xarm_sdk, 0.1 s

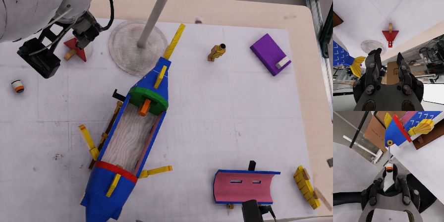R 94 -44 119, 29 94 -16, 65 -32 -69, 18. L 527 147 117, 18 -19 -97, 70 72 -1, 39. Camera 147 199 852, 26 -28 -92, -8 -96 27
right.set_servo_cartesian([94.2, -44.1, 119.4, -103.1, -44.9, -7.9])
right.set_gripper_position(130)
left.set_servo_cartesian([526.9, 146.7, 116.6, -179.3, 15.0, 136.1])
left.set_gripper_position(276)

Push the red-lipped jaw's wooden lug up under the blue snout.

right.set_servo_cartesian([94.2, -44.1, 119.3, -103.1, -44.9, -7.9])
right.set_gripper_position(0)
left.set_servo_cartesian([528.3, 147.6, 110.9, -179.6, 15.0, 136.3])
left.set_gripper_position(279)
